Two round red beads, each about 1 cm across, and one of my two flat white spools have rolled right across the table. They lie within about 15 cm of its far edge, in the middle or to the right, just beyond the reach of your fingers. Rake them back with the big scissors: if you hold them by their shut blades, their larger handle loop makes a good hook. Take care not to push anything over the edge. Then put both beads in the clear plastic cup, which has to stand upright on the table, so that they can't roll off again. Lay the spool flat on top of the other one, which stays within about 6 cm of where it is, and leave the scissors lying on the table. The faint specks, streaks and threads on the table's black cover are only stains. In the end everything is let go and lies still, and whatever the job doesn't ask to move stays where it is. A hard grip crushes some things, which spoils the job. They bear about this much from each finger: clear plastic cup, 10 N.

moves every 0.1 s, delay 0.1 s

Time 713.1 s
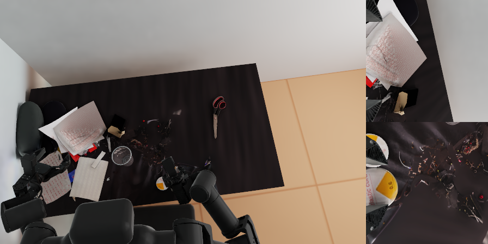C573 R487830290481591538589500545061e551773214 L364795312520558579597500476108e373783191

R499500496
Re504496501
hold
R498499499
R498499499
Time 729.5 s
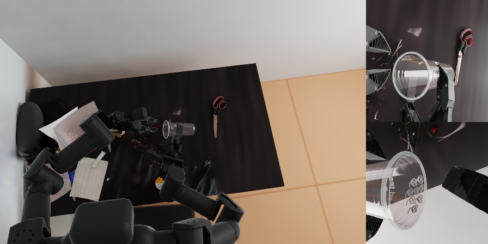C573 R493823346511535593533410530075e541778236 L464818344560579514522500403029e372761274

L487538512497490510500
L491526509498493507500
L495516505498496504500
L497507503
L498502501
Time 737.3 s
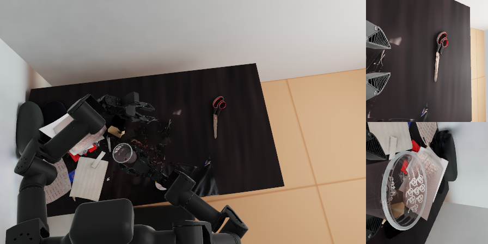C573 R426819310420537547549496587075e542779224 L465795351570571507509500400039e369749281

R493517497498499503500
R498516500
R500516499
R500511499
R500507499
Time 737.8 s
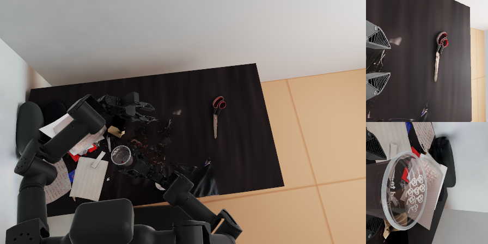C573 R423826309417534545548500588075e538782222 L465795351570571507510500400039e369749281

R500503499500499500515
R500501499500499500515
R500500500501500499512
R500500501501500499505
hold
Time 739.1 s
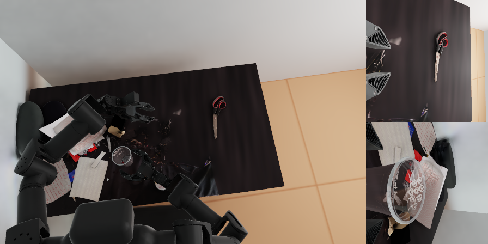C573 R430823305417534544547500589099e543778220 L465795351570571507510500400039e369749281

R524486486
R516491490
R511495494
R505497497
R502499499
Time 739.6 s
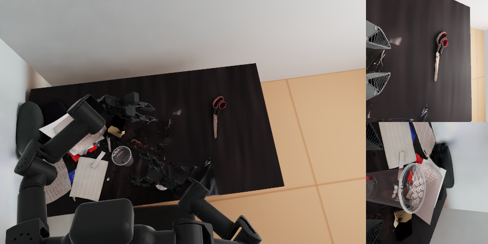C573 R439818301417534544546499589099e553771215 L465795351570571507510500400039e369749281

hold
hold
hold
hold
hold
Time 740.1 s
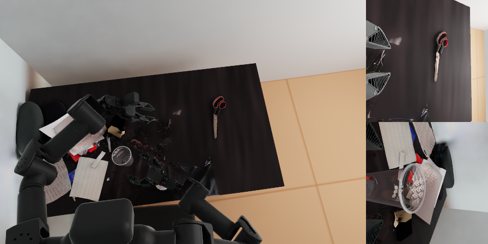C573 R439818300417534544547500588099e553771215 L465795351570571507510500400039e369749281

hold
hold
hold
hold
hold
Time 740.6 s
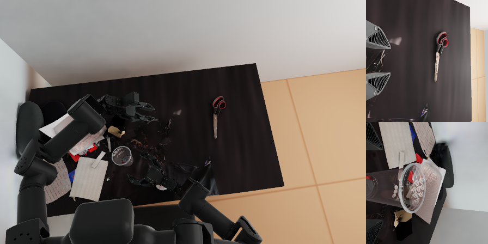C573 R439818300417534544547500588099e553771215 L465795351570571507510500400039e369749281

hold
hold
hold
hold
hold
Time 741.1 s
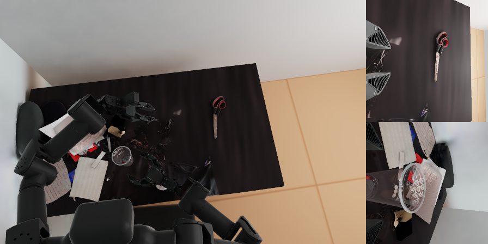C573 R439818300417534544547500588099e553771215 L465795351570571507510500400039e369749281

done
